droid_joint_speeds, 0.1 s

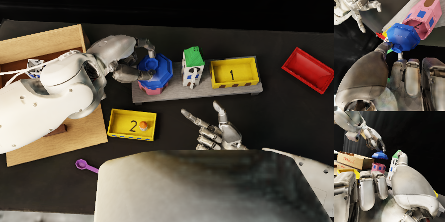R joints 58 -50 -13 100 41 19 9, 375 -28 135, 46 67 59, 3 -67 74, 92, tips -69 -37 200, -70 -147 200, -28 -75 100, -8 -78 93, 10 -86 82. L joints 77 -59 3 106 -75 -6 -19, 477 93 182, 8 -62 -78, 99 13 0, 30, tips -47 77 195, -47 117 196, -26 77 97, -6 79 93, 13 86 84. Camera 175 37 783, 30 2 -96, 6 -100 0

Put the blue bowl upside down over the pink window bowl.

[0.00, 0.00, 0.00, 0.00, 0.00, 0.00, 0.00, 0.00, 0.000, 0.000, 0.000, 0.000, 0.000, 0.000, 0.000, 0.000, 0.000, 0.000, 0.000, 0.000, 0.000, 0.000, 0.000, 0.03, 0.20, -0.11, -0.17, -0.20, 0.03, -0.21, 1.00, 0.000, 0.000, 0.000, 0.000, 0.000, 0.000, 0.000, 0.000, 0.000, 0.000, 0.000, 0.000, 0.000, 0.000, 0.000]
